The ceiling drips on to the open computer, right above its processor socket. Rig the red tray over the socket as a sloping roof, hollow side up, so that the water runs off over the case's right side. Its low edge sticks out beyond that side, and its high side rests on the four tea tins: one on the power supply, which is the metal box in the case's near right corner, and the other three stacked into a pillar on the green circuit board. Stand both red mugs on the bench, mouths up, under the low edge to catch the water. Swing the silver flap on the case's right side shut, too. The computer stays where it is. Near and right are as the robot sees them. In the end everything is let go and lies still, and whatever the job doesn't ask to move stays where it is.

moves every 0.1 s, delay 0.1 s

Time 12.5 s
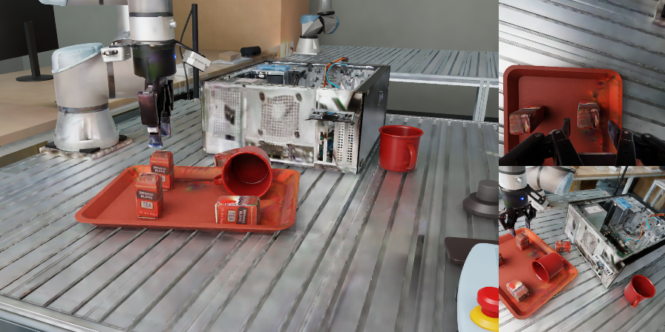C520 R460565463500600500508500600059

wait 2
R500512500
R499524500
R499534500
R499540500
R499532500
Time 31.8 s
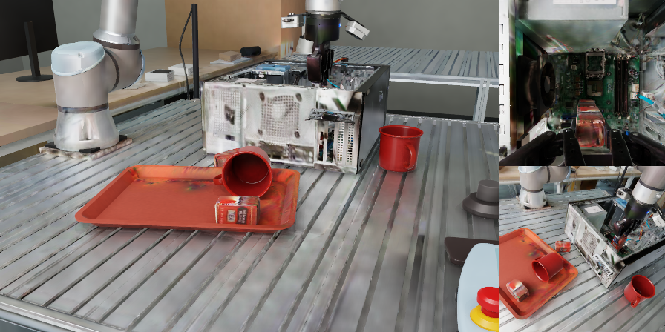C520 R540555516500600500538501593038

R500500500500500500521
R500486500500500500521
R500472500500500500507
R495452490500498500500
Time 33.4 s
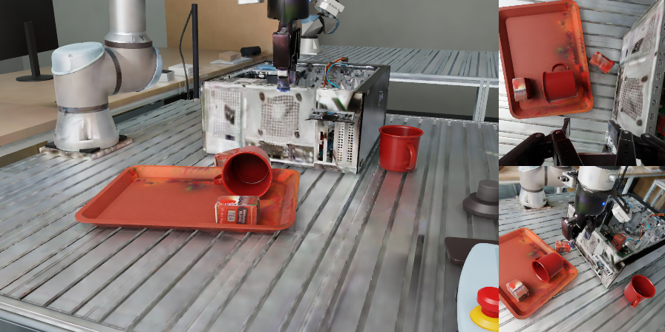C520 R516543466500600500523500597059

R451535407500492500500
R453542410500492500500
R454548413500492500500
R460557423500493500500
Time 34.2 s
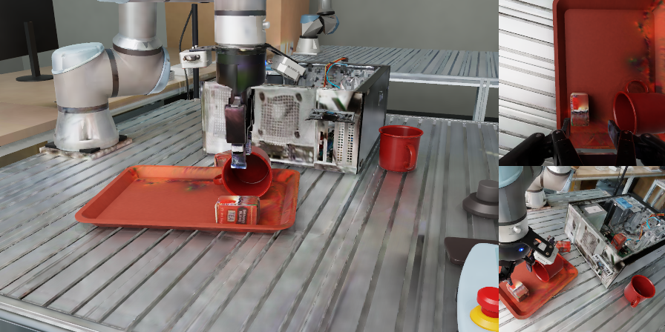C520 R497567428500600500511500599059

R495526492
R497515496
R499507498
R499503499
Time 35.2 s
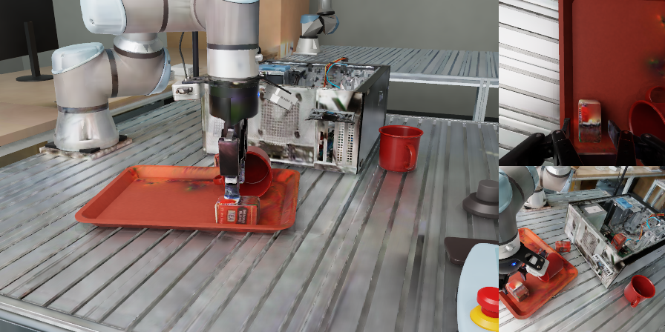C520 R496574426500600500510500600059

R501497500
R501498499
hold
hold
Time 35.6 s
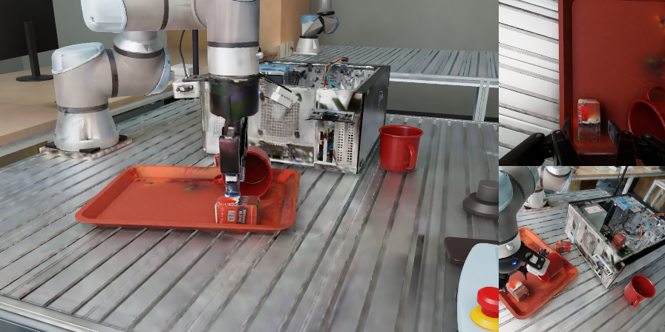C520 R496573426500600500510500600059

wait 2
R502513500500499500500
R504525500500498500500
R504535501
R502543502
R501535502
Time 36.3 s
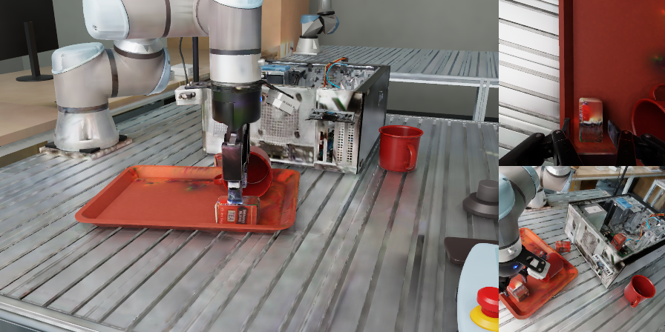C520 R497578426500600499509501600059

R500525502
R499515502
R499509502
R499505502
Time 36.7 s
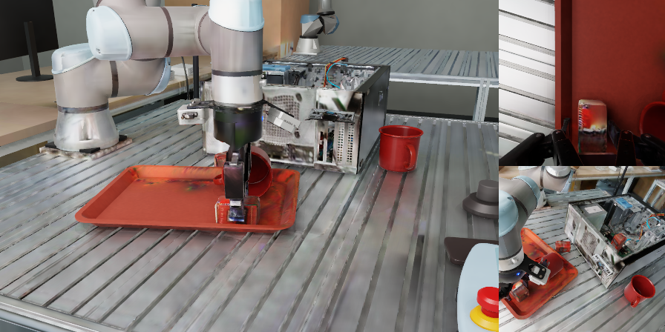C520 R497584426500600500509500600059

R499502502
hold
hold
R500497500
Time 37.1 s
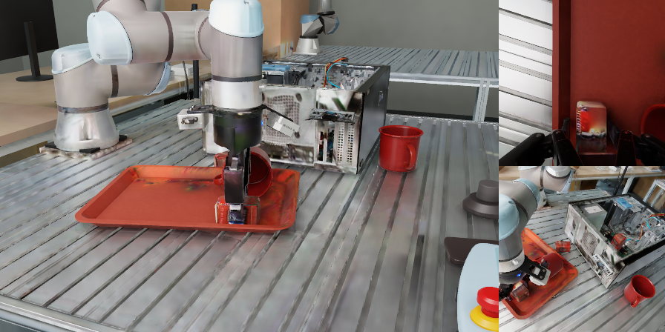C520 R497585427500600500508500600059

R500497500
R500497499
R501497499
R501498499
R501499498
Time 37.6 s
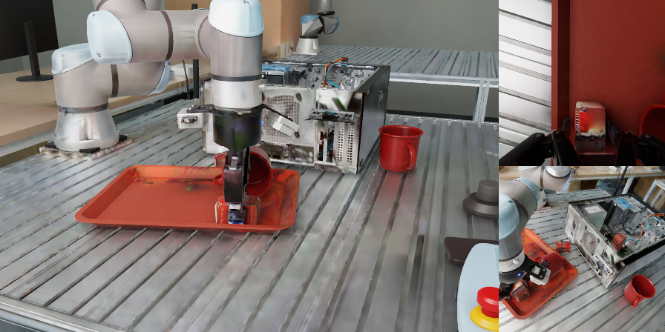C520 R497585427500600500508500600059

hold
hold
hold
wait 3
R500501501500500500460
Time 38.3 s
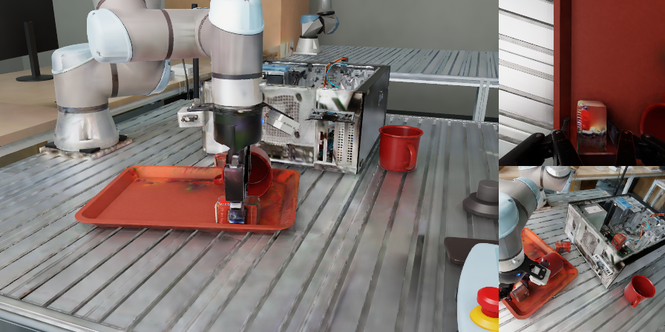C520 R497584426500600500508500600059

R499501501500500500460
R499501501500500500460
hold
R499501502501500500460
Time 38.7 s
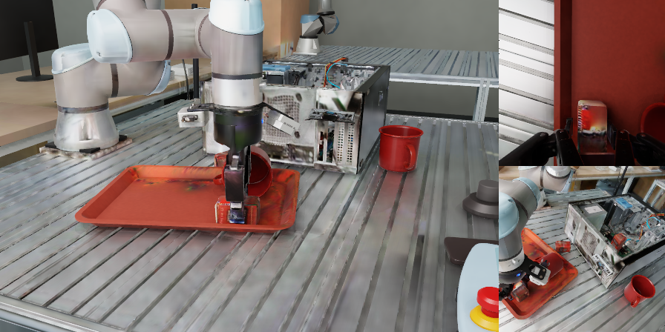C520 R497585426500600500508500600038

R500500501501500500463
R500486502501500500463
R500473502501501500463
R505451511500502500490
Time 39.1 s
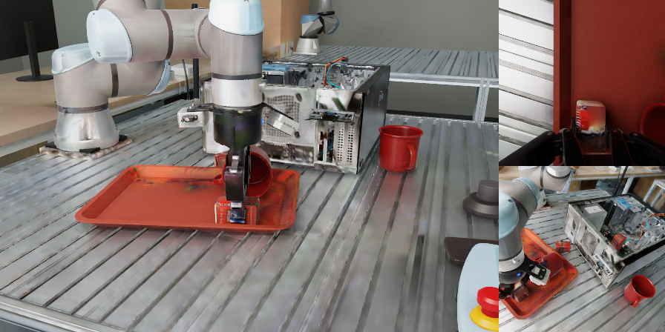C520 R497584427499600501508499600038

R511432519499504499490
R519422534499506500490
R525418547499507500490
R531420560500507500490
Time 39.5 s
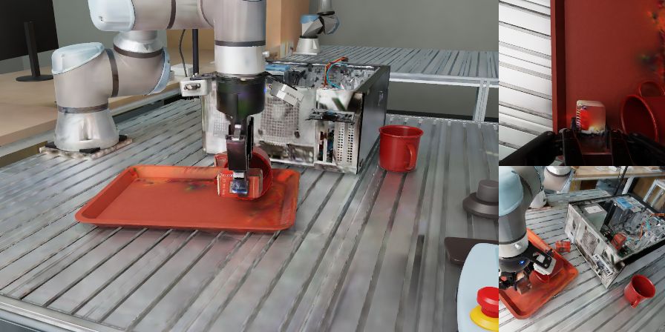C520 R501566434500600500513500599038

R535424568500508500490
R539432576500508499490
R541439582499508499490
R543447586499508499490
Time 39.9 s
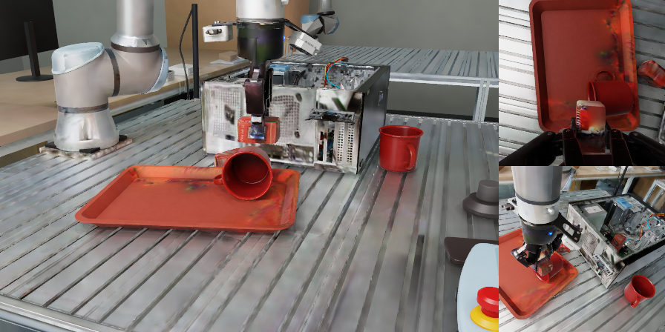C520 R508552449500600501518499598038

R545453590499508500490
R546460592500508500490
R547464594500508500490
R547469595500508500490
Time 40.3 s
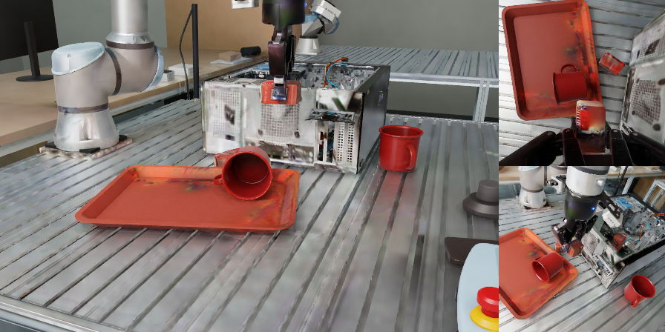C520 R520541473499600500526500597038

R548472596500508500490
R548477597499508499490
R549481597499508499490
R546493593500507500490
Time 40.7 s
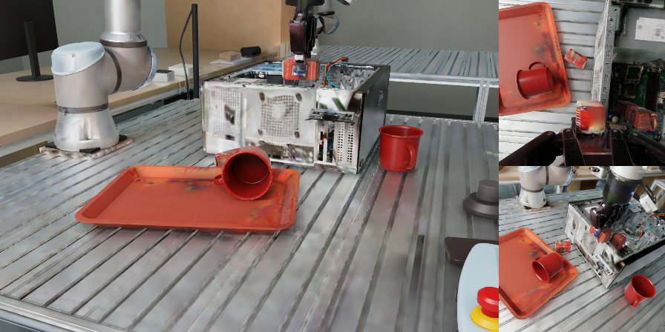C520 R532535496500600500532500595038

R544502589500507500490
R533515568500505500490
R523524547500504500490
R514521528
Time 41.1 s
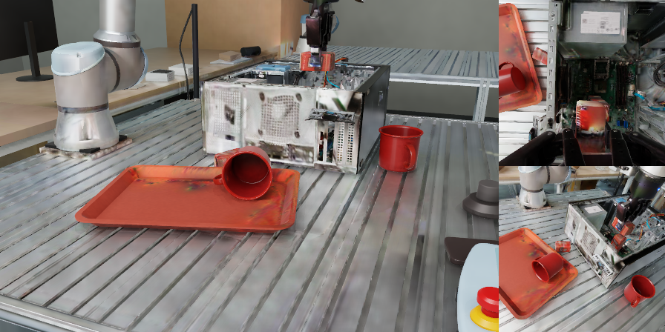C520 R540538514500600500537500593038

R508515515
R504510508
R502505504
R501502502
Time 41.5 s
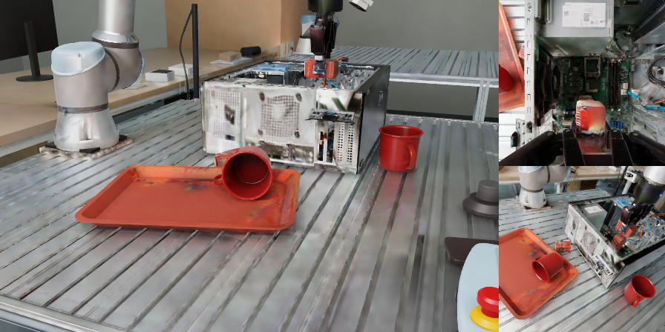C520 R542541517500600500538500593038

hold
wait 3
R500505499
R500511499
R500513499
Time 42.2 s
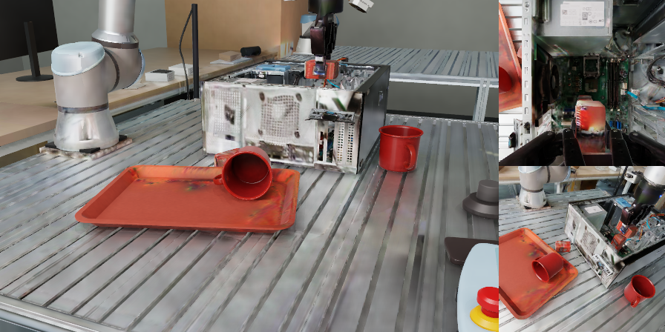C520 R542542517500600500538500593038

R500514499
R500512500
R500510500
R500507500
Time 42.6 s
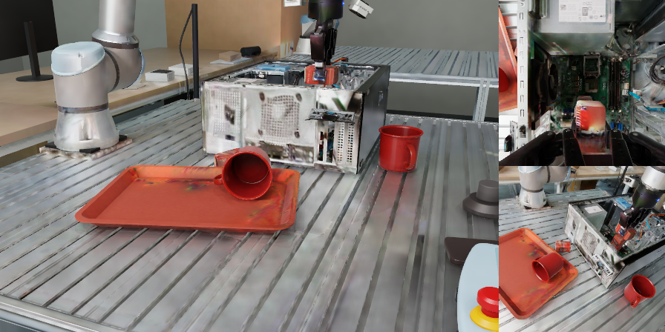C520 R542545517500600500538500593038

R500505500
R500503499
R499502499
R499501499
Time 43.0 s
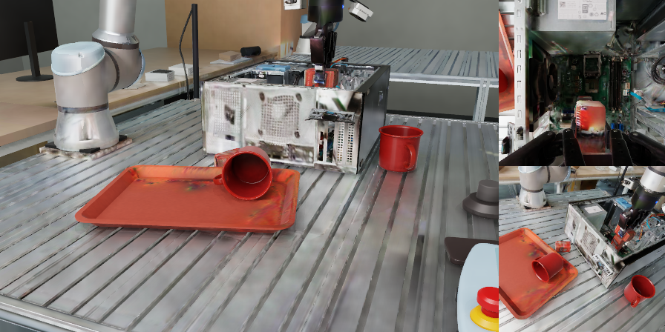C520 R542546517500600500538500593038

R499500500
R500500500
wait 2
R500500499500500500521
R500500499500500500521
R500500500500500500521
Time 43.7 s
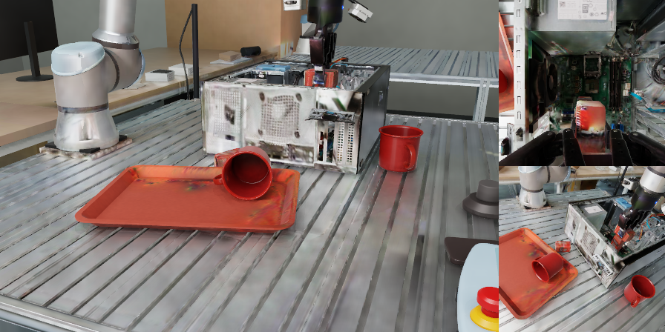C520 R542546517500600500538500593038

R500499500500500500521
R500488500500500500521
R500477500500500500506
R500466500
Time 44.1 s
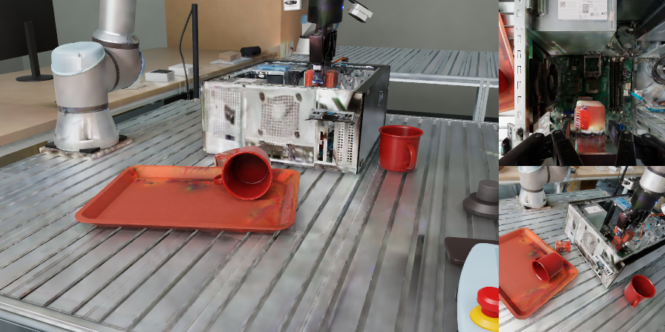C520 R541545517499600500538500593059

R501458500
R500465500
R500475500
R500485500
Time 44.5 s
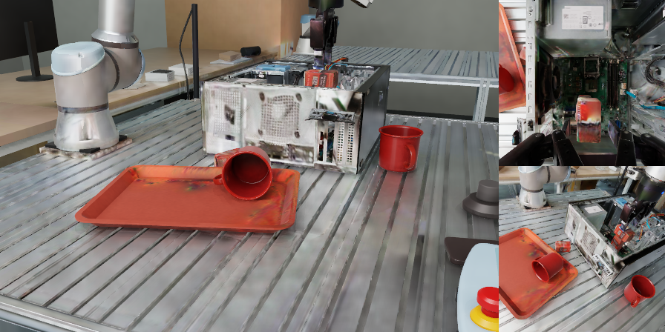C520 R542537517499600500538500593059

R500491500
R500495500
R500497500
R500498500
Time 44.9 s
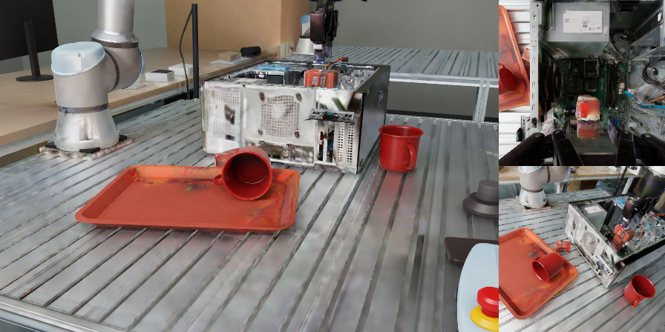C520 R541535517499600500538500593059

hold
hold
hold
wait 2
R498492492504500498460
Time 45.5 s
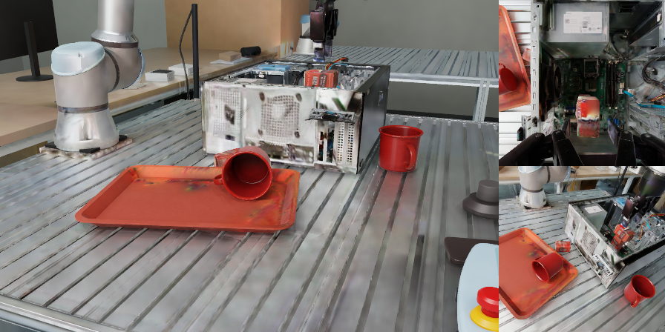C520 R541535517500600500538500593059

R497483483508500496460
R491489460516500493460
R486498439522500491490
R482513421527500488460
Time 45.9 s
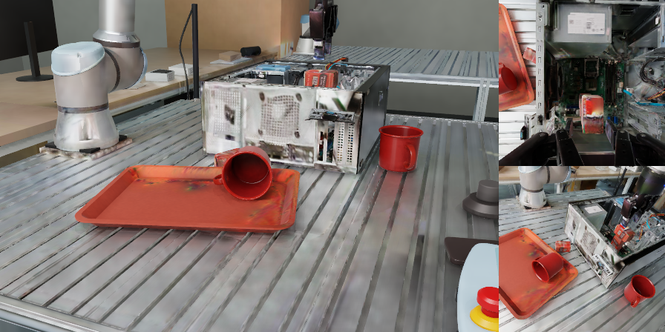C520 R541532511503600508538491592036

R479527411531500487464
R478538407532500486480
R478546405533501486482
R479555412533501486485
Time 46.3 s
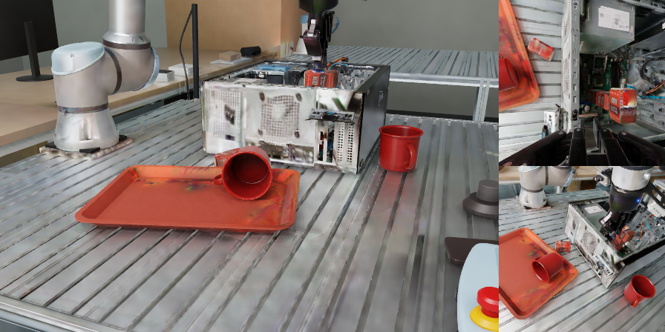C520 R536538489513593533535464587007

R480561420532501486493
R486562441526501488500
R491562461519501491500
R496559482512501494500
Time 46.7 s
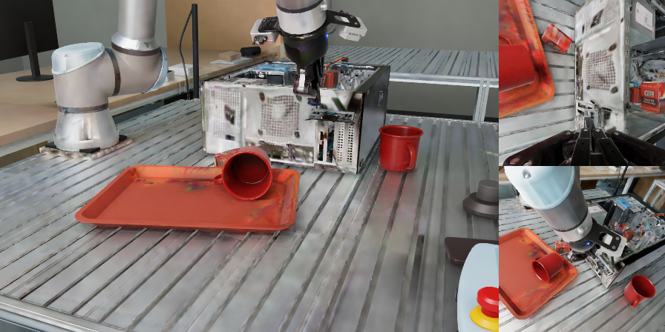C520 R532552472522581555531441575000

R501555497507501497500
R505544511504500498500
R508532520
R510516525
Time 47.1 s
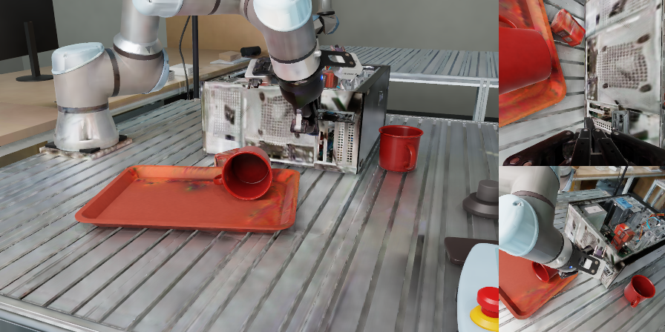C520 R532564471525577559529436571000

R511504528
R508491522
R506480516
R503472510
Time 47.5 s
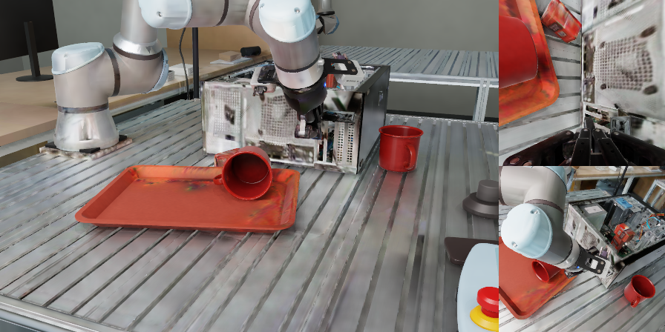C520 R534564477525577559528436571000

R502468506
R502466504
R502467505
R504470509
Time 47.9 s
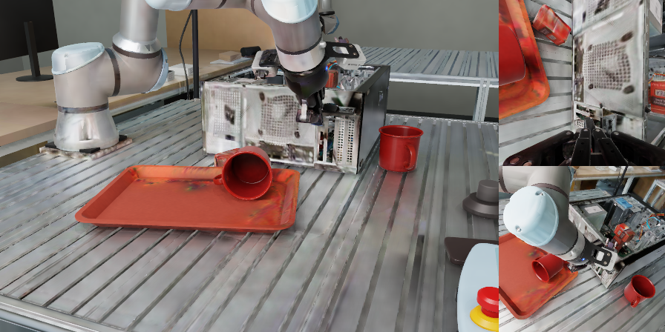C520 R535557478525577559529436571000

R505473512
R506479515
R507483517
R507489517
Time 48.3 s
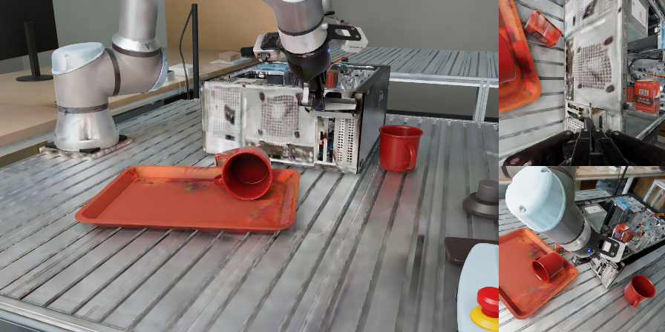C520 R536551480525577559529436571000

R507493517
R506496513
R504499509
R502500506
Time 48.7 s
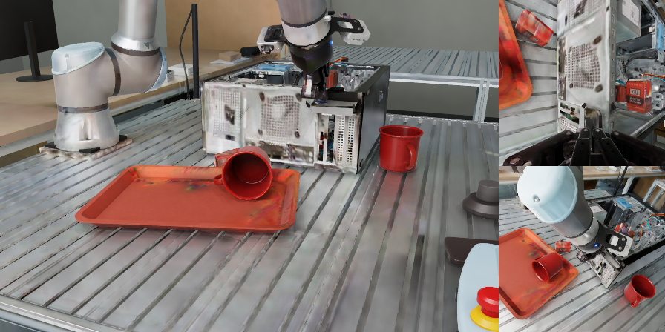C520 R537549484525577559528436571000

R501500504
R501500503
R500500502
hold
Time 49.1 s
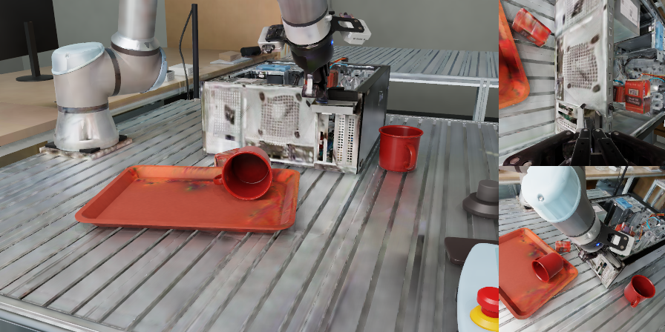C520 R538549484525577559529436571000

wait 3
R500500500
R501500501
hold
R501500502
R502500503
R502500503
R502500503
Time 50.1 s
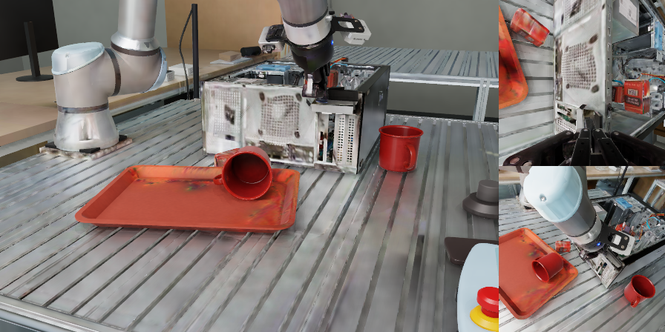C520 R538549485525576560529436571000

R501500503
R501500503
R501500503
R501500503
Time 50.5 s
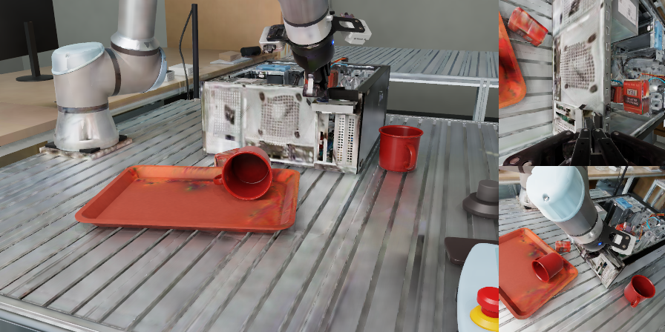C520 R538549486525576560529436571000

R501500503
R501500503
R501500503
R500500500
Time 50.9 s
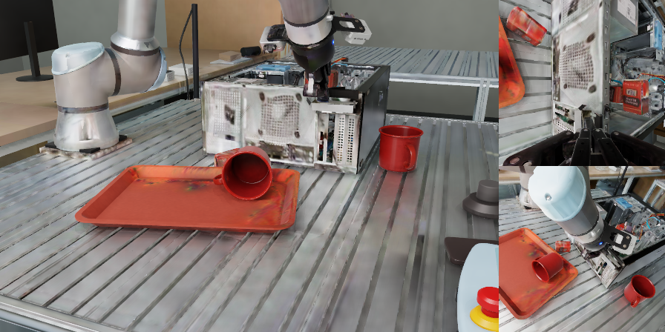C520 R538549486525577559529436571000

hold
R499500499
R499500498
R499500497
R499500496
R499500496
R498498492
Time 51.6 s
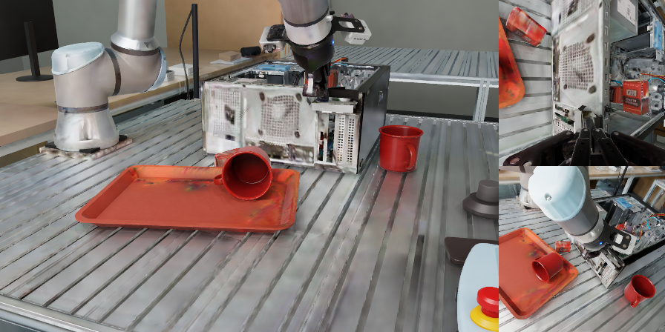C520 R538549486525576559529436571000

R496496488
R496497488
R496498490
R498499493
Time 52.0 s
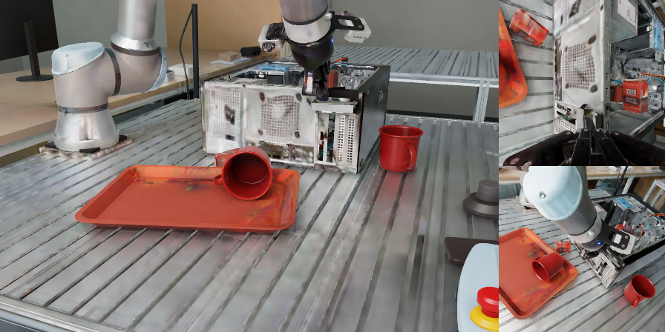C520 R537548484525576559529436571000

R498500496
R499501497
R499501498
R500501498
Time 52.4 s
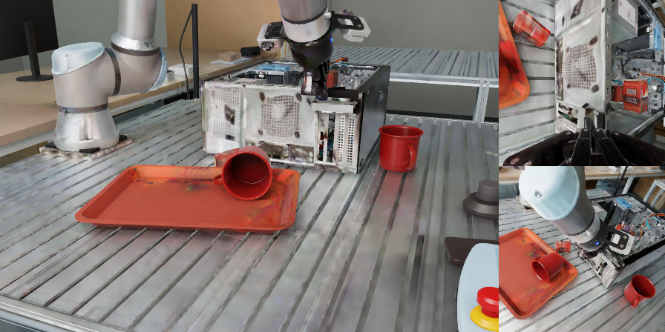C520 R537548484525576559529436571000

hold
hold
hold
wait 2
R494495490498498499540
